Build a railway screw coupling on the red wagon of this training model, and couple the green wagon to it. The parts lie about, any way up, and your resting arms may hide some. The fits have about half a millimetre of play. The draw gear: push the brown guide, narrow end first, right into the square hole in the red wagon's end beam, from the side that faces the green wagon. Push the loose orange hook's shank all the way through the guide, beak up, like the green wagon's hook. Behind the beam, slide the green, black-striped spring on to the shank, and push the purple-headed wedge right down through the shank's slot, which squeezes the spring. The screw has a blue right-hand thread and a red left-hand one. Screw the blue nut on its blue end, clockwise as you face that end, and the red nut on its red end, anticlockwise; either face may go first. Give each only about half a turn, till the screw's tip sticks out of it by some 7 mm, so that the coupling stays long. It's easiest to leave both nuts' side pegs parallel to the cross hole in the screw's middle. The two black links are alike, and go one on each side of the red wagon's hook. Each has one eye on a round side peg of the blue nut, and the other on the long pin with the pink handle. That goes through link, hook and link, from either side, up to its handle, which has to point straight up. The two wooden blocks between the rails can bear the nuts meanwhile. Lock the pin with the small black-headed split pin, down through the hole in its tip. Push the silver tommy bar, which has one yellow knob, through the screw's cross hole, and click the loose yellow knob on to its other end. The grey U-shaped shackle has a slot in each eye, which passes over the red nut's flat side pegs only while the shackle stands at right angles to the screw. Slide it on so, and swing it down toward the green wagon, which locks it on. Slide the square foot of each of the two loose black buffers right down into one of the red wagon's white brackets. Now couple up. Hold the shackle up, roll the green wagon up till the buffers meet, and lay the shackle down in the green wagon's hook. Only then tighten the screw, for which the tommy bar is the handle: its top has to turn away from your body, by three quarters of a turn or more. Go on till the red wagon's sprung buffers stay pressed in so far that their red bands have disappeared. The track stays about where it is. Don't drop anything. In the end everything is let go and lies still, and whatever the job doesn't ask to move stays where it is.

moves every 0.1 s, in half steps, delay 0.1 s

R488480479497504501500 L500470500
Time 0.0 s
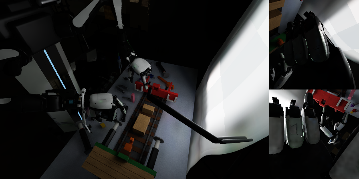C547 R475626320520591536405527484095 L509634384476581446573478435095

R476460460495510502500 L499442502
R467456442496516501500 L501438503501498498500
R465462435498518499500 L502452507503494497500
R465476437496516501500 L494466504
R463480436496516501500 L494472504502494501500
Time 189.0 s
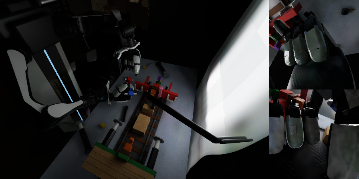C547 R494620366560435454420451465020 L505618391550544425511582556032

R492450535491478495490 L510498525510510482500
R489450537492478493490 L509498524510510482500
R485446543488474492490 L512498527512512479500
R485454537491478495490 L509498522510510482500
R481454536489478494490 L509498524512512483500
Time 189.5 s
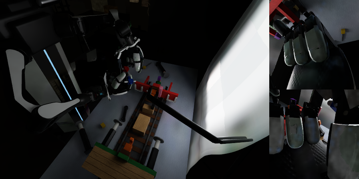C547 R490608377564428473426451454020 L508617397550543425530573561032

R477454543486474491490 L512498527515516480500
R482462534490480492490 L509498522510510484500
R477462535488480492490 L509498524512512485500
R470460543484474492490 L512498527517518481500
R476468532489480494490 L510498520511512487500
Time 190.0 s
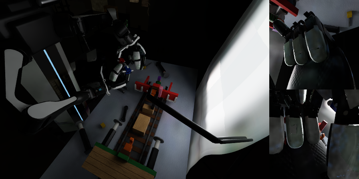C547 R485600386563422495432449447020 L511617403546545423550558564032

R474468531490482492490 L507498522511512487500
R467468539482476490490 L512498527517518482500
R458466547479470488490 L516496533522522480500
R455468544479472488490 L514496532521522482500
R457476538477474488490 L514496532521522482500
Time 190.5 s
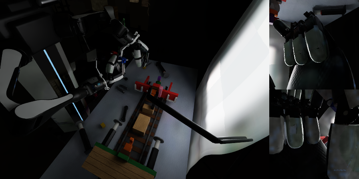C547 R478594395556418516438447442020 L513616408540550423566542562032

R455480537477472488490 L514498532521522482500
R454486535477474488490 L514498532523522483500
R455490531477476486490 L514498532524522485500
R457496527477476488490 L514496532524522485500
R457500525475476487490 L515496531524522485500
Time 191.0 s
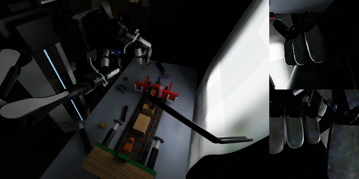C547 R466592404539419545445441441020 L517615415533560427583519552032

R459504522475478487490 L514496532524522487500
R460508518475478487490 L514496532525524488500
R461514514475478487490 L516496533525522488500
R464518511473480486490 L516498533525522488500
R470522507473482486490 L514498532527524490500
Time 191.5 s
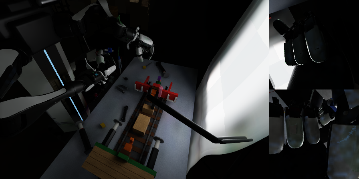C547 R455597409515431571447433447020 L521614423525573436594497533032

R473524505473482486490 L514498534529524491500
R476528502473482486490 L517494531527522490500
R479530499473482486490 L514496532529522491500
R484532497472484488490 L515496531528522493500
R487534494473486486490 L514498532530522493500
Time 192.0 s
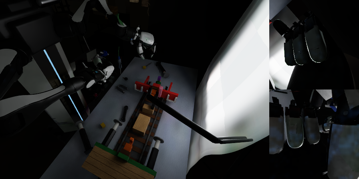C547 R449605409496449586446429455020 L523614429519584450598485512032

R491538490471486486490 L517496531528522493500
R492540487471486486490 L514498532530522493500
R497540484471488486490 L514496532530522493500
R501540484471488486490 L514496532532522494500
R507540479471488486490 L514496532531520496500
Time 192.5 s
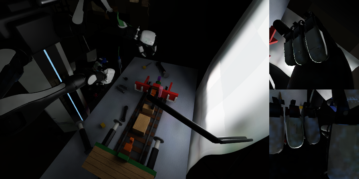C547 R448617404478479595439427470020 L527613436517594471596478484032

R510540478471490486490 L512498532531520496500
R517542476471492486490 L514496528531522496500
R518542472469492485490 L514498534537522496500
R522540472469492485490 L510498520520512496500
R526538469469494485490 L504500512509504499500
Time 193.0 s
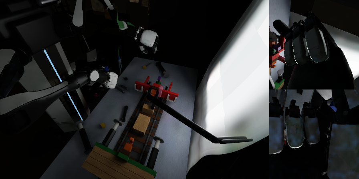C547 R453629396470510595429431484020 L530613442517598490591481464032

R532538469469496485490 L502498507
R533536467469496485490 L503498503
R537534466470496483490 L503498503
R540532465470496483490
R543530462469498485490
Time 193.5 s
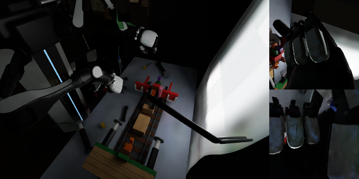C547 R462638385471540587419441500020 L530613443517598492591481463032

R545530461469500485490
R526518479482500492490
R526516479482502492490
R536520470475502487490
R526514479482500492490
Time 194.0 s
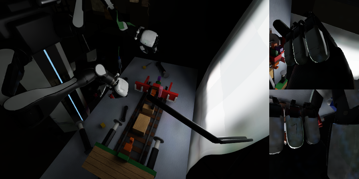C547 R471643377477559577413452511020 L530613443517598492591481463032

R529512476482502492490
R541514468475504487490
R531510477482504490490
R528508480484504492490
R529508478482504492490
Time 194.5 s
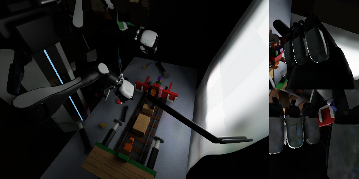C547 R481645369486574566409464521020 L530613443517598492591481463032

R531506479482504490490
R517504487489502494490
R512504489491502497490
R514504490489504496490
R517502489489504494490
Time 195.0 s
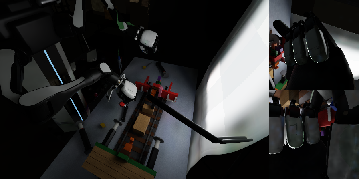C547 R487646365493581558407473527020 L530613443517598492591481463032

R511502491493502495490
R508504494492502497490
R509504493492502497490
R511502493492502497490
R509502493494502498490
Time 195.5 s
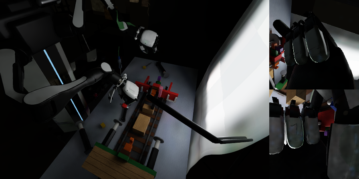C547 R490646362498585552407480530020 L530613443517598492591481463032

R506500496
hold
hold
hold
hold
hold
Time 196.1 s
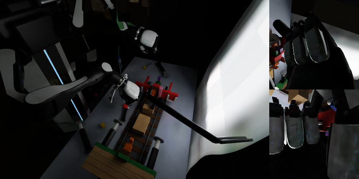C547 R491646362499586551407481531020 L530613443517598492591481463032

R520498484486504491490
R543496466476510483490
R554494459471512479490
R549494462471512479490
R545494469473514480490
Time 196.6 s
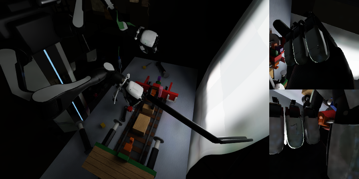C547 R500645355513592536408497539020 L530613443517598492591481463032

R538494475474514483490
R524498487484508490490
R518512496484500490490
R517520493478496490490
R513526494479496493490
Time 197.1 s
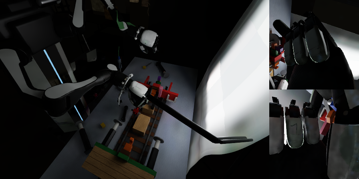C547 R508644349528595515412520542020 L530613443517598492591481463032

R507526498489498496490
R504522499494498498490
R507518498
R508514496
R508514496496498499490
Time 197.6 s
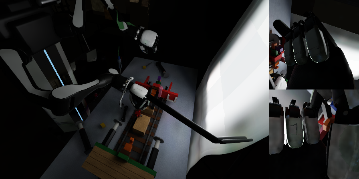C547 R510648348529595510411523540020 L530613443517598492591481463032

R508514496
R504510499
R503504499
hold
hold
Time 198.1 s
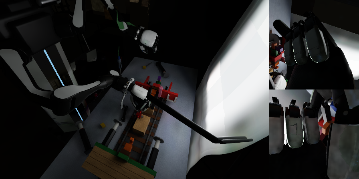C547 R511650348530595509411524539020 L530613443517598492591481463032

hold
R504502499502502501490
R508502501504504501490
R508500501503504503490
R508500501503502503490
R508500503506502502490
R508500501
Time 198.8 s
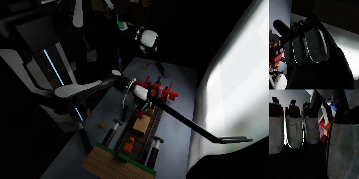C547 R513650348528595511412521542020 L530613443517598492591481463032

R504498499
hold
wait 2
R503498499
R505498498
R508498496
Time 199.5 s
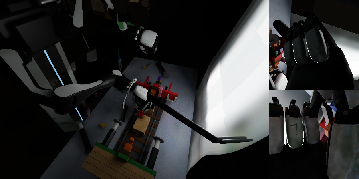C547 R513650348528595512412521542020 L530613443517598492591481463032

R510498495499500502490
R510500495
R510498495
R508500496
R508500496
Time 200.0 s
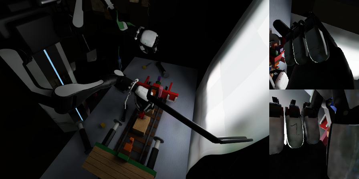C547 R515650347527595512412520543020 L530613443517598492591481463032

R505500498
hold
hold
hold
R503498497
R509498493
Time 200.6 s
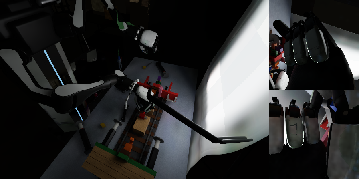C547 R516650346527595512412520542020 L530613443517598492591481463032

R507498492
R506498494504500506490
R506498496507500511490
R507498498511500517490
R506498500511500523490
